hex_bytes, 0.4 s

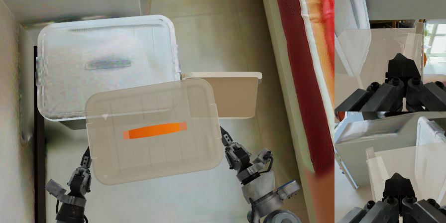R 135 928 230, -49 4 87, -6 100 -8, 0. L -199 926 176, 20 4 98, 2 -100 4, 0. Camera 1337, 0 96 28, 100 0 0

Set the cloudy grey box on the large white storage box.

8977449F48057E87E4FFF8D98A79CA7F886889AFFF
